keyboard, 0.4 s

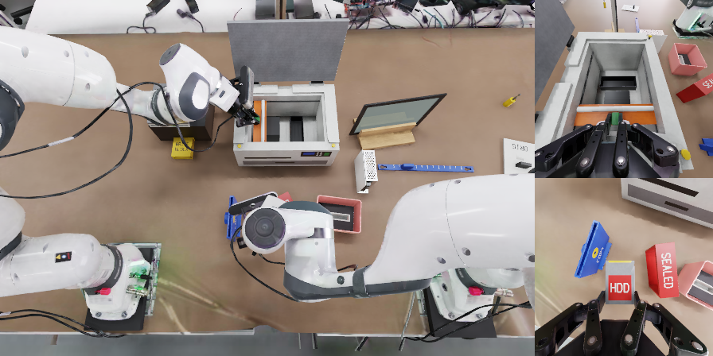R -31 813 92, -5 100 7, 94 2 33, 56. L -61 806 483, 53 85 0, -1 0 -100, 14. Camera 938, -2 95 32, 100 2 0

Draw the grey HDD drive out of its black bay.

R> a2 f28 s36 e8 x40 L> x14
